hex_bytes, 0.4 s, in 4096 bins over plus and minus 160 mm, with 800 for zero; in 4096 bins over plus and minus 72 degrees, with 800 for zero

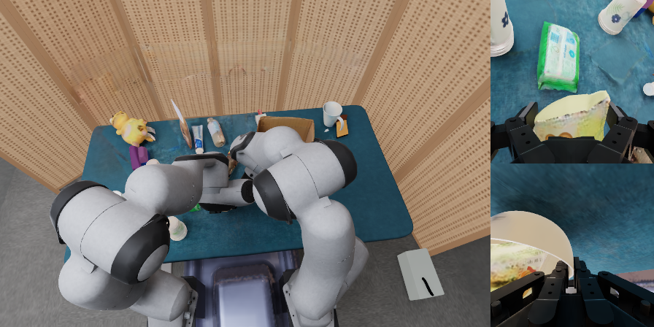R -62 1061 422, -51 70 -50, 77 13 -62, 6. L -165 1020 443, -51 80 31, -1 -37 93, 77. Camera 1120, -1 86 50, 100 2 0

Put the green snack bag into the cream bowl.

800800800800800800FFC7EF7F681A80A8097FF169
